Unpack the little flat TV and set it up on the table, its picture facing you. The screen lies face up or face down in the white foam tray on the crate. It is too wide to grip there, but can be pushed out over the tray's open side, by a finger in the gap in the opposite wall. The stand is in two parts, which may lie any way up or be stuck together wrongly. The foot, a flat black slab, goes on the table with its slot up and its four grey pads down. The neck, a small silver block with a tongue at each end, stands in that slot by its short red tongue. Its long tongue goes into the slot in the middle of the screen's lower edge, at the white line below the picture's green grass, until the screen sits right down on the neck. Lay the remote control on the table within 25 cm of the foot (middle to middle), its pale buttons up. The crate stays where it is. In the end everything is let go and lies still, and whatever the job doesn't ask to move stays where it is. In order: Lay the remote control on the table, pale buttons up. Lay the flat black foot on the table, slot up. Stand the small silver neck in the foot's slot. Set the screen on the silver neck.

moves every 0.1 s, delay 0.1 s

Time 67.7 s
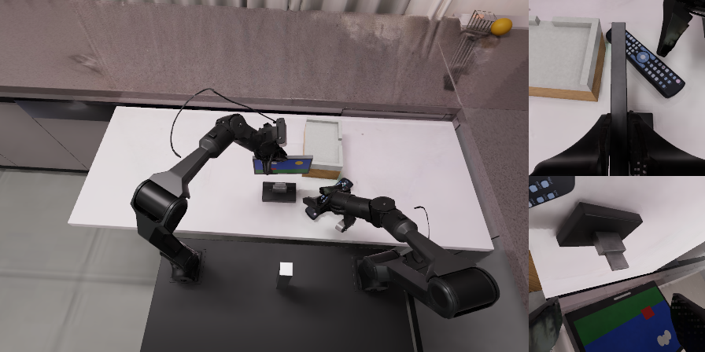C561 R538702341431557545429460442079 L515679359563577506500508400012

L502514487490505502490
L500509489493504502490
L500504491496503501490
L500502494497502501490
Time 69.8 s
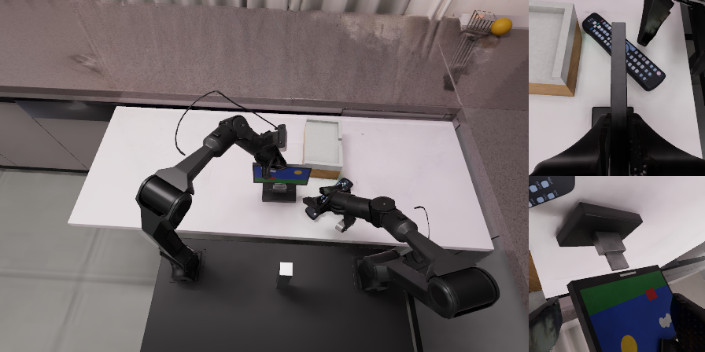C561 R538702341431557545429460442079 L515684356561579495495498400012

hold
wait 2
L500502501
L500504501
L500504501
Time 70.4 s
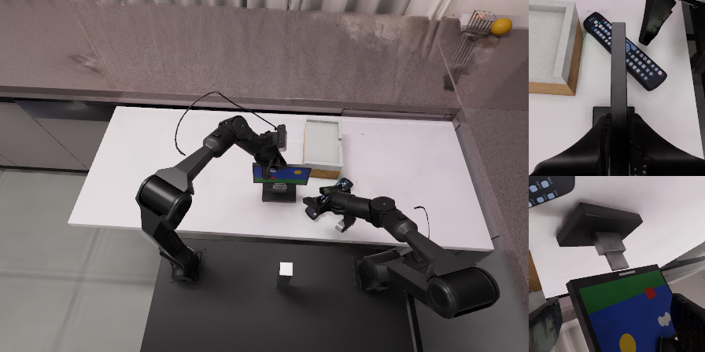C561 R538702341431557545429460442079 L515685356562579496495498400012

L500504501
L501504500
L501504500
L500503500
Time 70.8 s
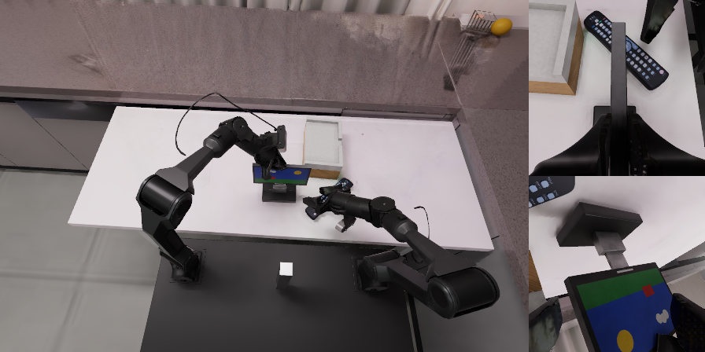C561 R538702341431557545429460442079 L515686356562579496495498400012

L500502499
hold
hold
L500501500
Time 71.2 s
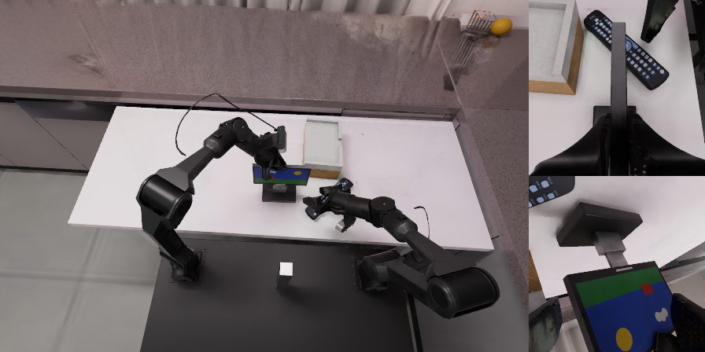C561 R538702341431557545429460442079 L515687356562579496495498400012

L499501500
L497502500
L496503500
L495504500
L494503500
L498503500
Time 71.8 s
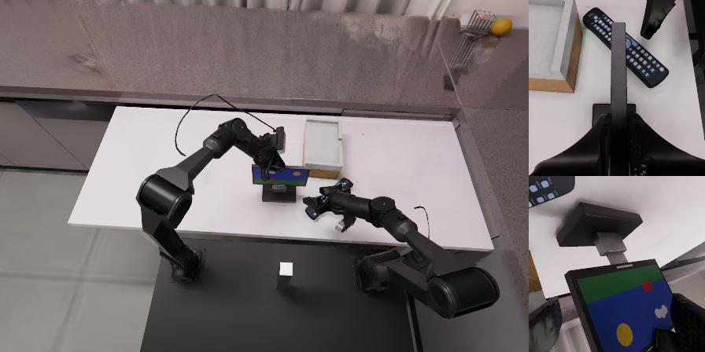C561 R538702341431557545429460442079 L514688356562579495495498400012

L502502499
L503500499
L503503499
L504506498
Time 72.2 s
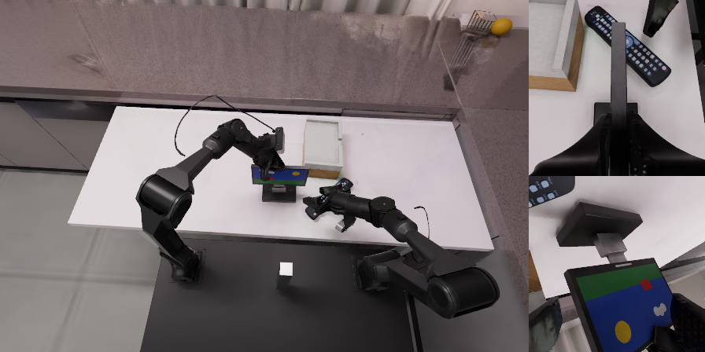C561 R538702341431557545429460442079 L514688357562578496496498400012

L504507498
L503509499
L501509499
L501508499
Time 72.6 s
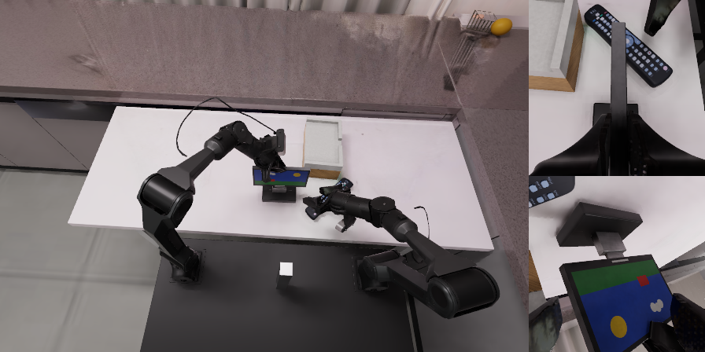C561 R538702341431557545429460442079 L515691357562578496496498400012

L501508499
L501508499
L501507498
L501505498
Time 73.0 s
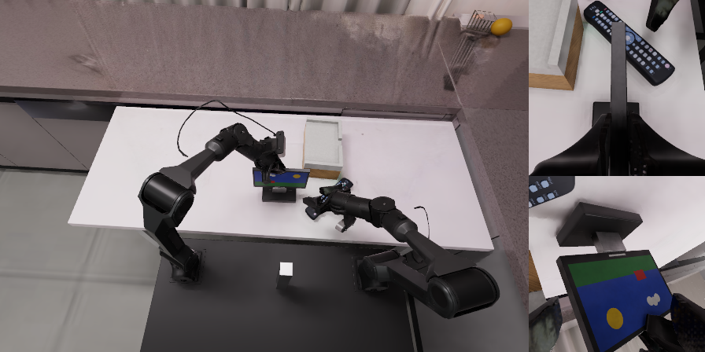C561 R538702341431557545429460442079 L515693357562578496496498400012

L501505499
L500505499
L500505499
L500505499
L500505499
L500505499
L500505499
L500501500
L499497501
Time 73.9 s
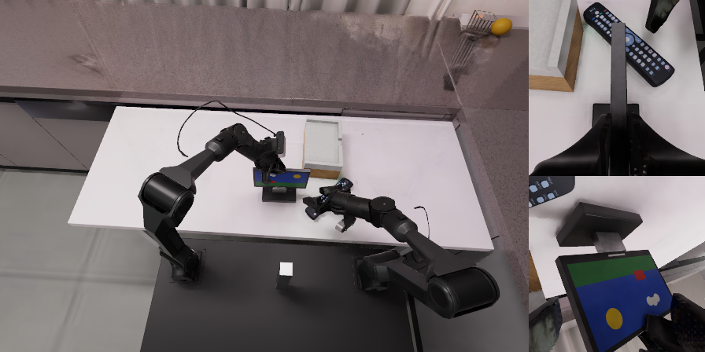C561 R538702341431557545429460442079 L515693356563578496496498400012

L499497501500500501540
L499498500500500501540
L499498500500500501531
L499498500500501501511
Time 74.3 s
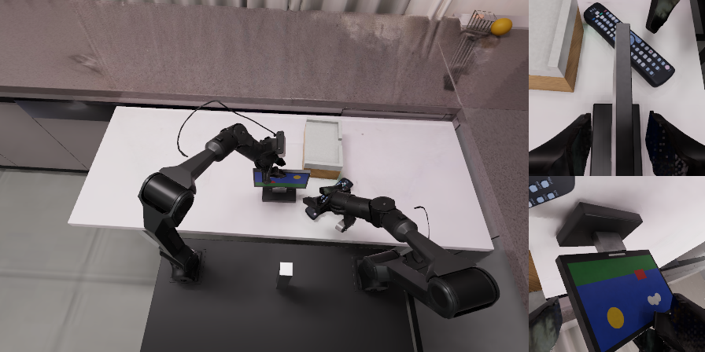C561 R538702341431557545429460442079 L515693357563578496496498400045

L499498500
L499498500
L498498500
hold
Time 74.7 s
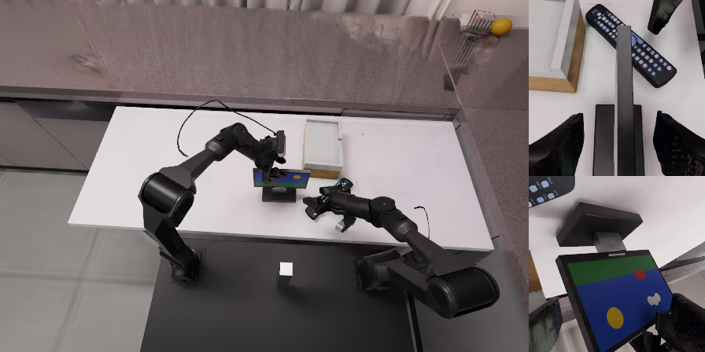C561 R538702341431557545429460442079 L515692357563578497496500400051

R506495504502502501500 L495495499500500501500
R511490509504505502500 L491490498
R520481515508510502500 L483479498501499500500
R526472519511513503500 L476468498503498499500
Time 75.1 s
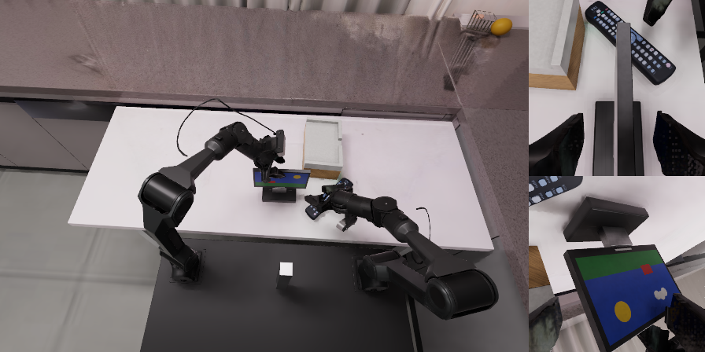C561 R541701343433556549427461445079 L514691357562579497496499400051

R528470519512514503500 L473470495504497498500
R526473516511513502500 L474477493505496499500
R521478511509510501500 L477486492504496499500
R514484508506507501500 L483495493502498500500
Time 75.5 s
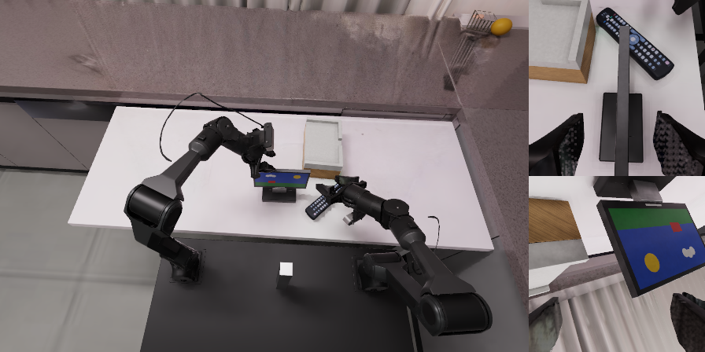C561 R550692348441548565419466452079 L506682357563577503500505400051

R508490504503504501500 L485499493502498500500
R504494502 L486501493502498500500
R502496501 L486502493503498500500
R501497501 L488502494503498500500
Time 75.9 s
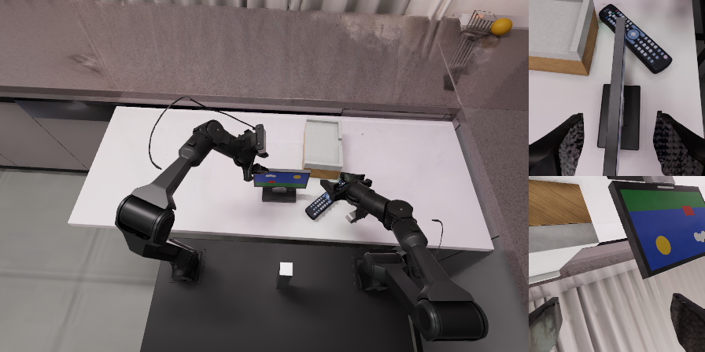C561 R552690350443545569418467454079 L501680354563577507503506400051

R501497501 L490502496502498500500
R501497501 L491502498502497500500
R501497500 L491502499503497500500
R500497500 L490503499503497500500
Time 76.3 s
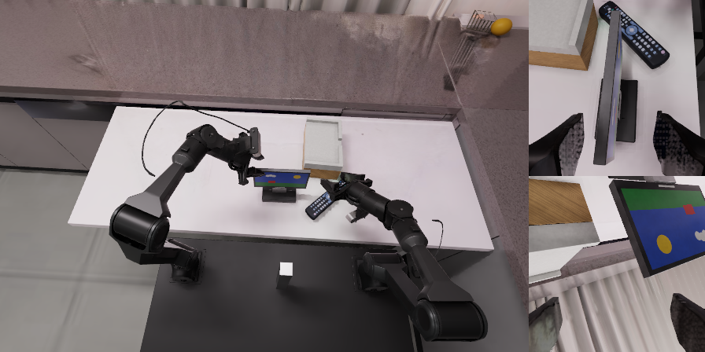C561 R553690350444545569417467454079 L498679352563577509504508400051

L492503501503498500500
L495504503
L498504504
L499504504
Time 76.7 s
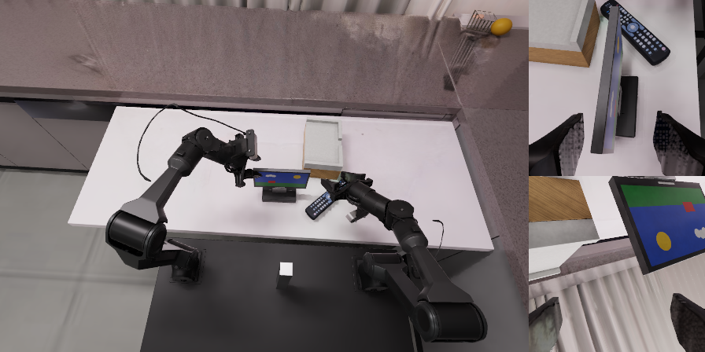C561 R553689350444545570417467454079 L496679351563577511505510401051

L499504504
L499504504
L499503503
L500502502
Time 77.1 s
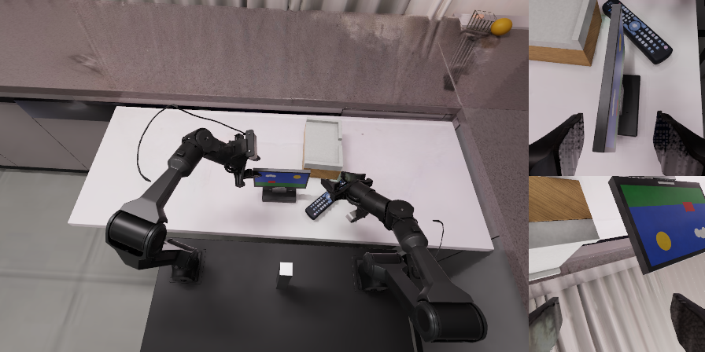C561 R553689350444545570417467454079 L495680351563577512505511401051

hold
hold
hold
hold
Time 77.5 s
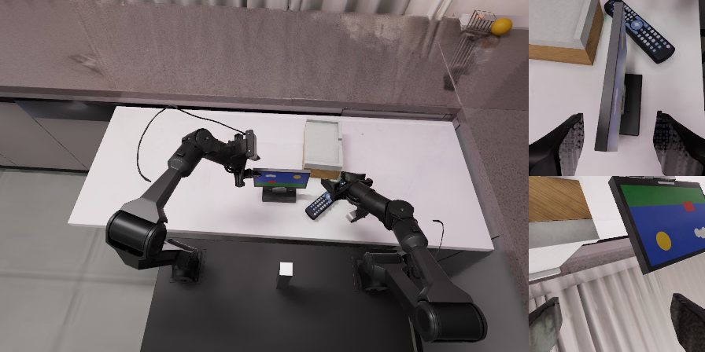C561 R553689350444545570417467454079 L495680352563577513506512401051

hold
hold
hold
hold
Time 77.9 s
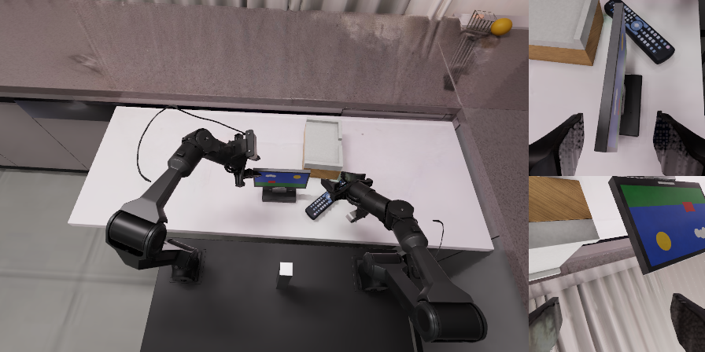C561 R553689350444545570417467454079 L495680352563577513506512401051

hold
hold
hold
hold
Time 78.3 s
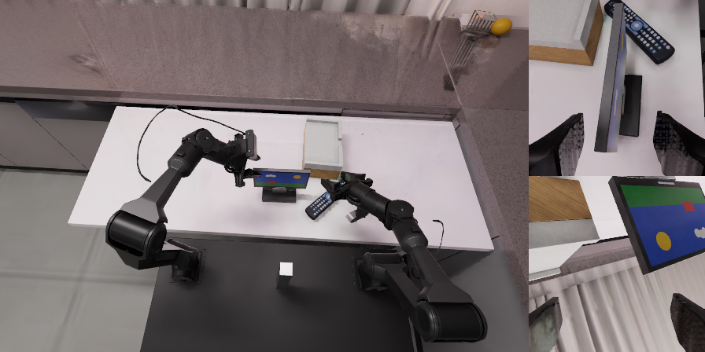C561 R553689350444545570417467454079 L495680352563577513506512401051

hold
hold
hold
hold
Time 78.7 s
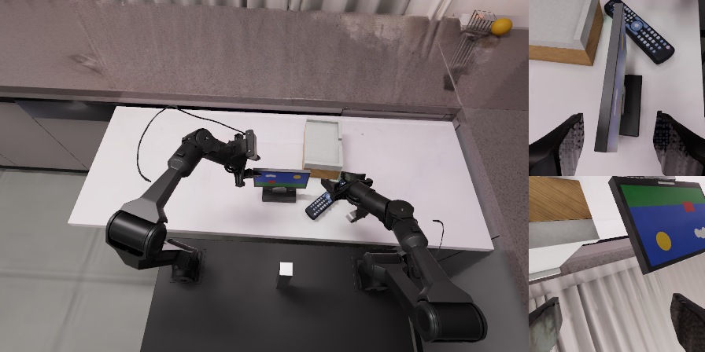C561 R553689350444545570417467454079 L495680352563577513506512401051

done
